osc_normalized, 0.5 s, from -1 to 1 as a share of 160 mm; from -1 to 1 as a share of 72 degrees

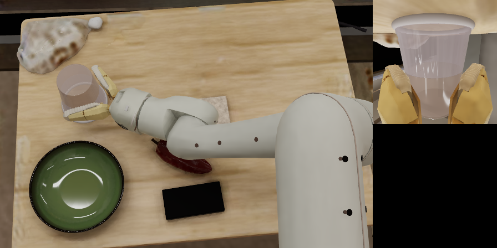R 655 214 71, 48 86 -17, -87 49 0, 111. Camera 159 15 1083, 37 -2 -93, -6 -100 0

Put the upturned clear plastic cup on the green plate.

[0.002, 0.000, -0.003, 0.000, 0.000, 0.000, -0.22]
